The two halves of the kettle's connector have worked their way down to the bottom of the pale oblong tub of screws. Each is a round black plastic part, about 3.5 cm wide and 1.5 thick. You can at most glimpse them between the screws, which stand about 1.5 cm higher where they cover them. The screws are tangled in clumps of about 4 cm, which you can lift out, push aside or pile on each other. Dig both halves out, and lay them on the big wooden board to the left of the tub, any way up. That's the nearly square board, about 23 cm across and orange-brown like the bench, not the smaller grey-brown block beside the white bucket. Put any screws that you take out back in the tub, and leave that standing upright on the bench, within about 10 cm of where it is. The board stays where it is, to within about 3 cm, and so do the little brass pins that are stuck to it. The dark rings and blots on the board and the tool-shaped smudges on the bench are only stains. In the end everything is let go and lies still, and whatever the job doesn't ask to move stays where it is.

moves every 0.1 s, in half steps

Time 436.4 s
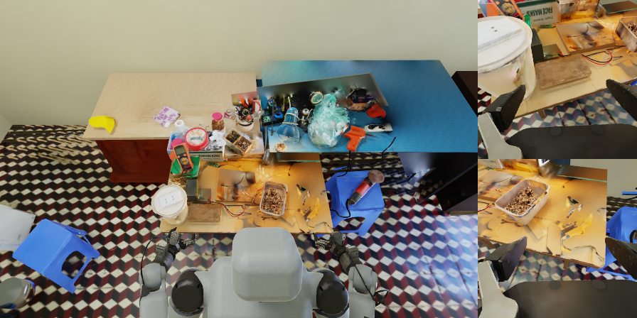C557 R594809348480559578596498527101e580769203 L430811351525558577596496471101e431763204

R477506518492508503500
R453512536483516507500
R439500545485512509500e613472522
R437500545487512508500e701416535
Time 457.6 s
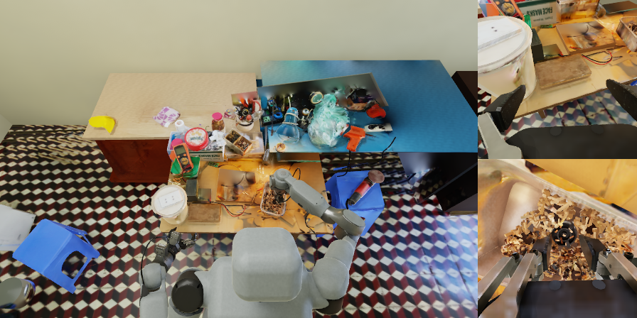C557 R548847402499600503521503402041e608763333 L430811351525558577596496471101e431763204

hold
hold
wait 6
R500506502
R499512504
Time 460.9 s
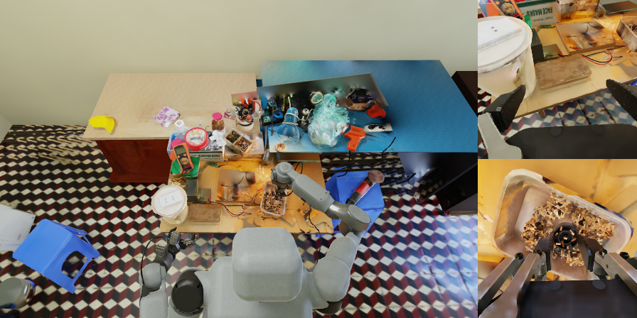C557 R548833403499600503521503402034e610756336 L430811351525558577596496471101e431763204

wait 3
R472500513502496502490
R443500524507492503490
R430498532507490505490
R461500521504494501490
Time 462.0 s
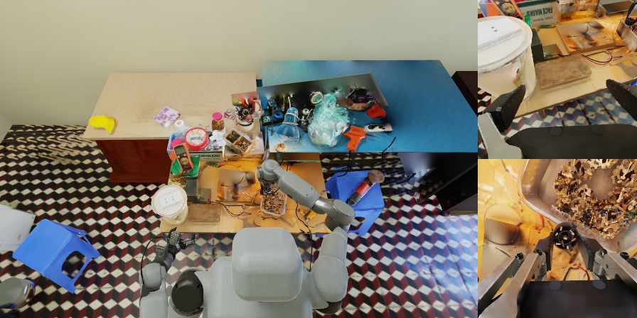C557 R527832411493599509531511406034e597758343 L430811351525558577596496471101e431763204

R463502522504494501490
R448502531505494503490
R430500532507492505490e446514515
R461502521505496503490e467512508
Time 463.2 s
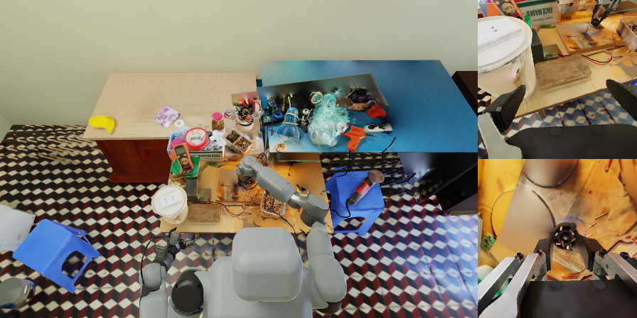C557 R495834426483597518545524414034e573760349 L430811351525558577596496471101e431763204

R480564514502498500490
R492562503
R502544500e484524489
R505530503e490520489
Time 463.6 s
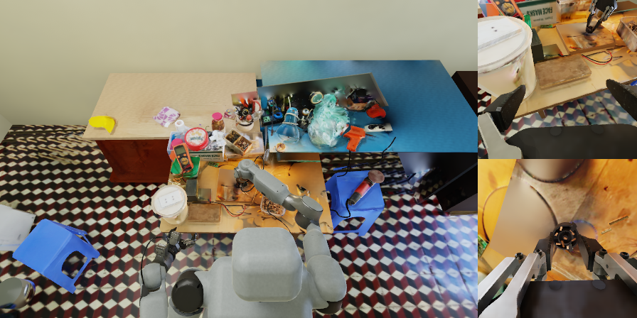C557 R493843427483597518546524414034e568763348 L430811351525558577596496471101e431763204

R499522496498502502514
R502510498500500500514
R502504500500500500512
R502504500500500500505
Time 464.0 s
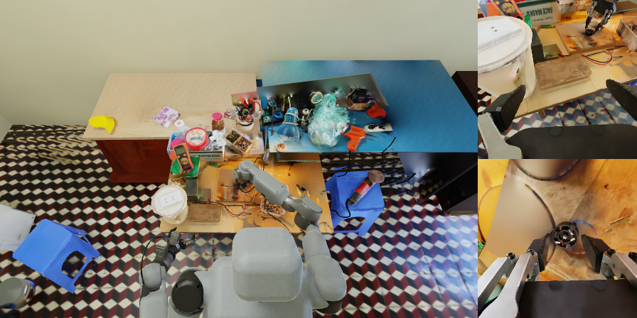C557 R493845427483597518545524414046e567764348 L430811351525558577596496471101e431763204

hold
R502504500
hold
R504464499
R506426499
R525424502500506500500
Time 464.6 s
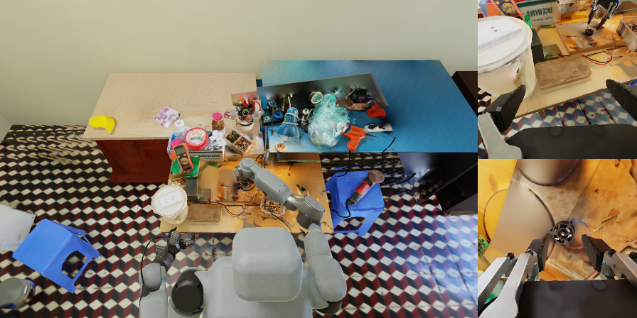C557 R495837426484597517544523413047e570762348 L430811351525558577596496471101e431763204

R546446494498510498500
R553472489495508497500
R553482489495508497500
R559490486495510497500
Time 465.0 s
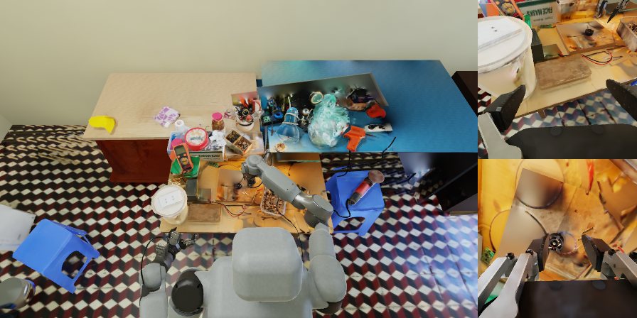C557 R507832424487598515539519410047e578760348 L430811351525558577596496471101e431763204

R569496486495512495500
R566498485493512495500
R566500483493512497500
R568500482495512497500
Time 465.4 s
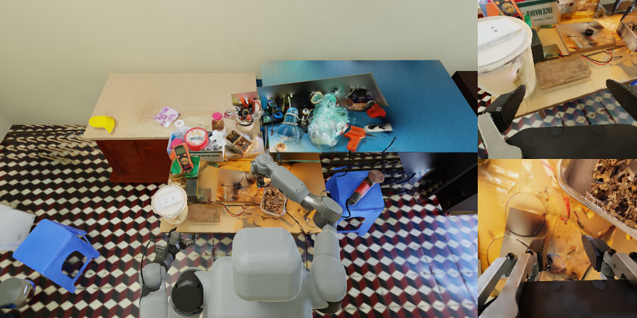C557 R521832422492599512531514406047e587759346 L430811351525558577596496471101e431763204

R568500482493512495500
R562498483493512495500
R555496487495510497500
R539496491498506498500
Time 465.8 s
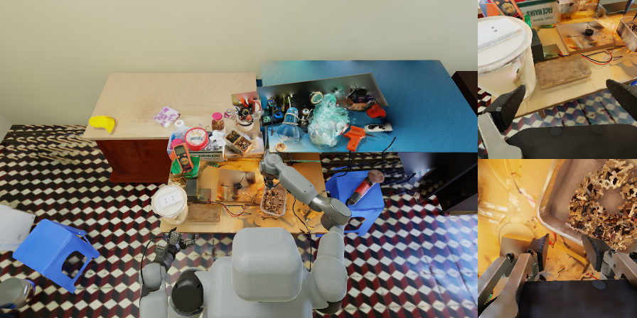C557 R534832419496600509524510403047e594759343 L430811351525558577596496471101e431763204

R529502491498506498500
R525506490496506499500
R523508492
R519506495498504500500
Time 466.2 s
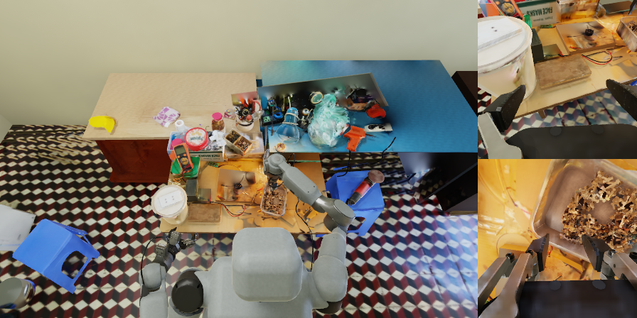C557 R539833418497600507521508402047e597758342 L430811351525558577596496471101e431763204

R517506493e512490498
R511504494498502498500e510488500
R512500498
R510498500500502498500
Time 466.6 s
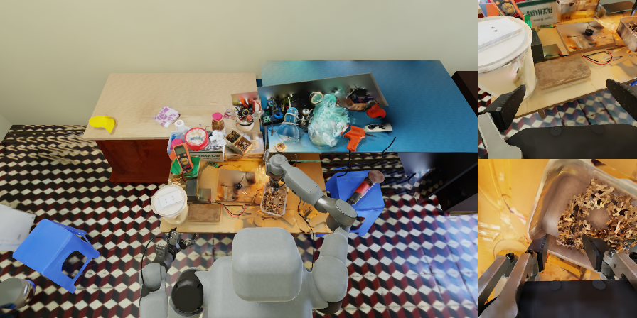C557 R542834417498600506519507402047e599757342 L430811351525558577596496471101e431763204

R512502500
R512502498500502500500
R506500499
hold
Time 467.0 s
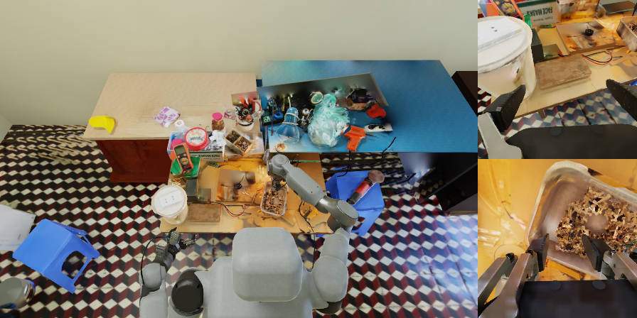C557 R544834417498600506518506402047e600758341 L430811351525558577596496471101e431763204

hold
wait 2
R498520500
R498540502
R502550498
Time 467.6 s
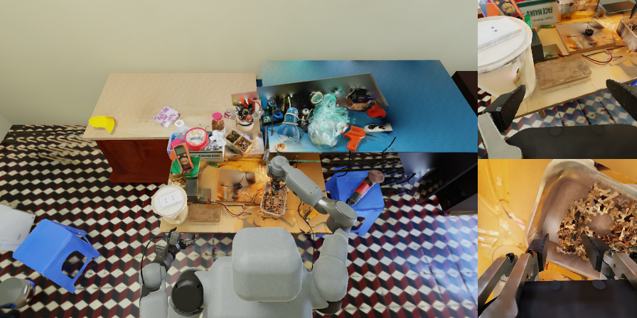C557 R543839417498600507518507402047e599759340 L430811351525558577596496471101e431763204

R504546497
R502536498
R502530498
R502516500498500498460
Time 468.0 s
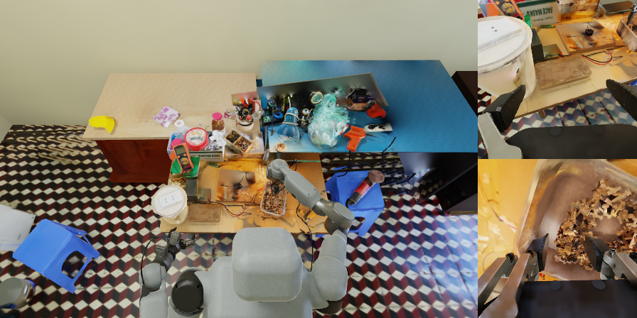C557 R543845417498600506518507402042e598762340 L430811351525558577596496471101e431763204

R504508499498502498460
R502502500500502500463
R502500500500500500466
R502500500500500500466
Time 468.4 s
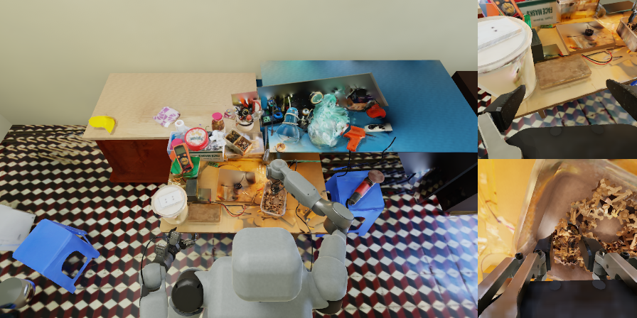C557 R543845417498600506518506402035e598762340 L430811351525558577596496471101e431763204

R502500500500500500466
R502474500
R502448500
R499430506
R497428507
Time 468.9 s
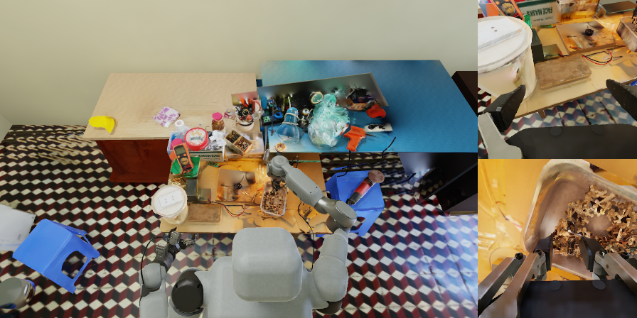C557 R544836416498600505518505402035e599759341 L430811351525558577596496471101e431763204

R499458504
R497484505
hold
hold
R507498468
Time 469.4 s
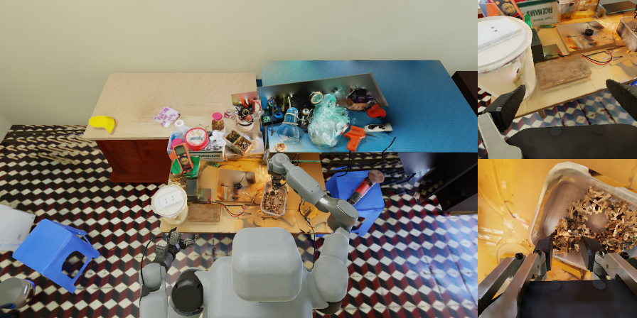C557 R544832416498600506517506402035e601757341 L430811351525558577596496471101e431763204

R514498441
R516502437
R509520446
R508538450
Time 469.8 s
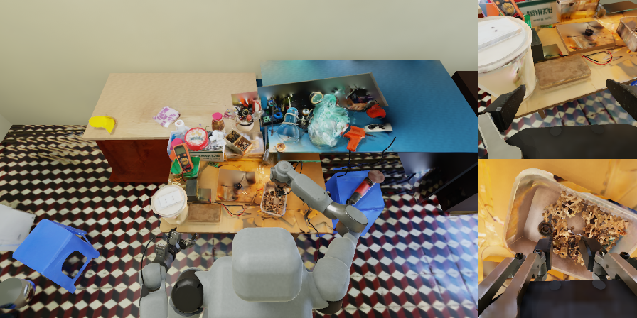C557 R547835405498600506517506402035e608759335 L430811351525558577596496471101e431763204

R505556467
R500564488
R500550498
R504534497
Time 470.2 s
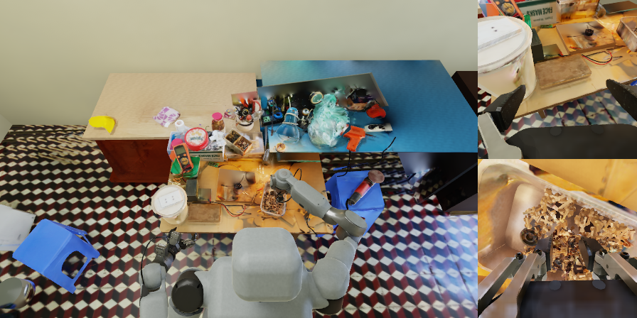C557 R548845402498600506518506402035e609763331 L430811351525558577596496471101e431763204

R502516500500500498514
R500506500500500498512
R500502502500500500510
hold
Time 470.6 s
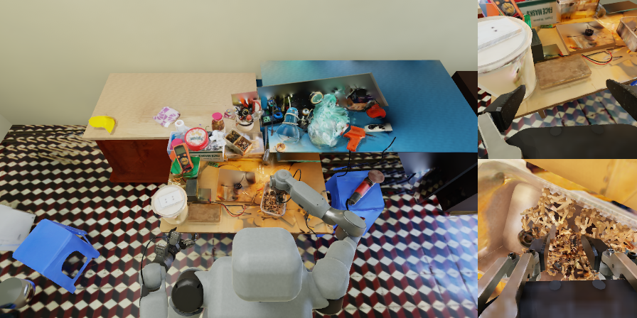C557 R548846402498600506518506402045e608763332 L430811351525558577596496471101e431763204

hold
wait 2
R500470500
R500440500
R492440526502500500493
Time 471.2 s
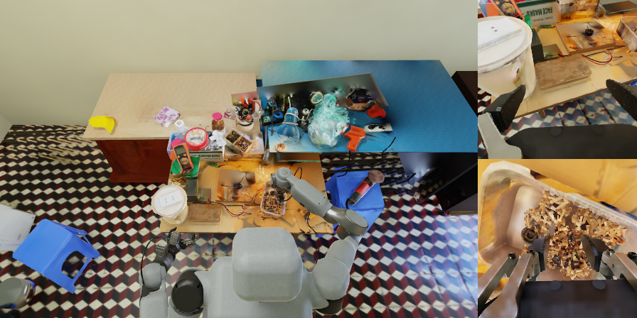C557 R548840403498600505518505402044e609761333 L430811351525558577596496471101e431763204

R487462543502500500493
R488480538500500500495
R496488525
R495498521500500500492
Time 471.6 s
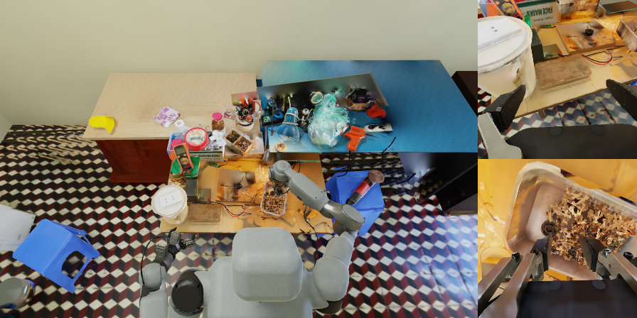C557 R546836409498600506518506402038e605759337 L430811351525558577596496471101e431763204

R493504519500500500492
R495506519500500500494
R497504517
R496502515
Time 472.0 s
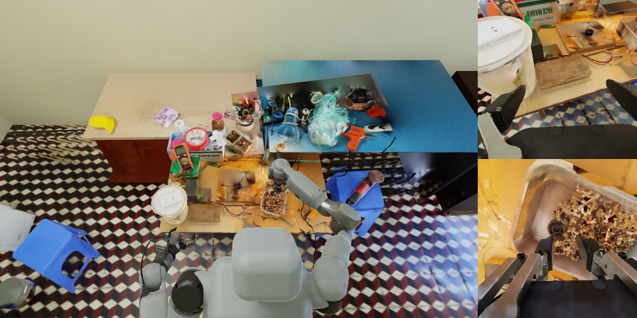C557 R545837412498600505518506402032e602759339 L430811351525558577596496471101e431763204

R496502513
R496502513
R498504512
R498502511
